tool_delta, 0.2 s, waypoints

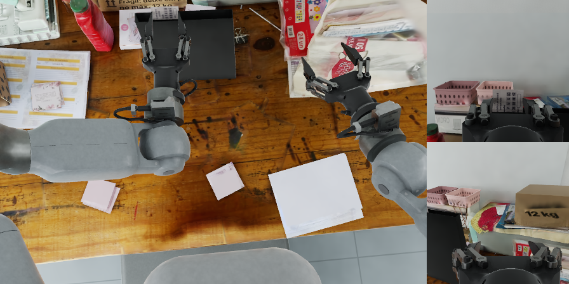R 218 993 436, -34 37 87, 93 0 36, 87. L -98 995 516, -4 5 100, 100 0 4, 54. Camera 1314, 0 97 25, 100 0 0

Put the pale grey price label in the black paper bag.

R500500500500500500501 L495500500500500500493
